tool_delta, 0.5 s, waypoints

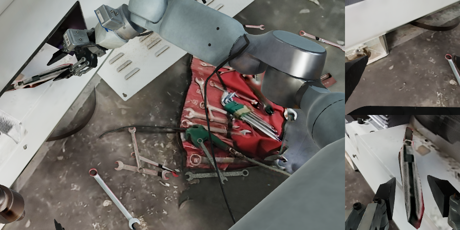R -289 896 548, -82 52 -24, -39 -21 90, 42. L -304 954 175, -40 57 72, 87 -2 49, 101. Camera 1202, 0 90 43, 100 0 0

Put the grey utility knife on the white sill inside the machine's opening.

R509486434500500500501
